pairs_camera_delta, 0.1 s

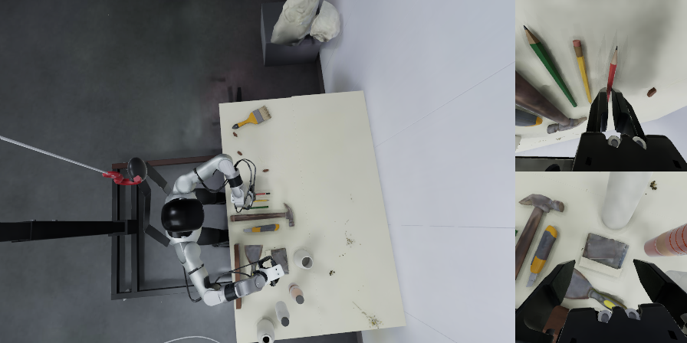R 70 425 1184, 50 -7 86, 41 90 -16, 81. L -20 116 1333, 30 -5 95, -5 -100 -4, 6. Camera 1360, 1 -19 -98

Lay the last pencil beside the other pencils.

R: position x=+0 y=+0 z=+0 grip=+1 | L: position x=+3 y=+1 z=+8 rotation rx=-0.1 ry=+0.4 rz=-0.4 grip=-6
